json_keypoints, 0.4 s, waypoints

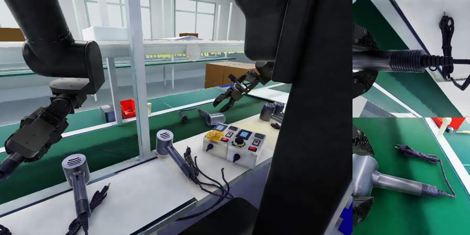R 376 -229 85, 43 52 -74, -3 -81 -59, 71. L 246 670 177, 44 60 -66, 23 64 73, 33. Camera -324 531 459, 77 -50 -40, -55 -84 0
{"right": {"points": [324.5, -291.3, 173.6, 377.0, -192.2, 111.5, 374.1, -265.4, 58.2]}, "left": {"points": [192.7, 597.3, 256.4, 252.1, 686.5, 196.3, 239.8, 652.6, 157.3]}}

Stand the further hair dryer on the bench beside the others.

{"right": {"points": [360.1, -314.6, 161.3, 404.3, -208.4, 104.4, 386.0, -272.6, 42.8]}, "left": {"points": [147.3, 626.2, 229.5, 197.9, 701.0, 149.7, 195.7, 685.9, 136.7]}}
